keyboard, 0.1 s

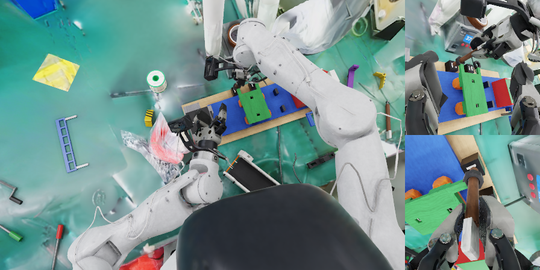R 128 920 404, -2 100 -1, 9 1 100, 14. L 34 821 262, 15 21 97, 69 -72 5, 70. Camera 1044, 0 98 22, 100 0 0

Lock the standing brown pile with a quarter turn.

R> x14
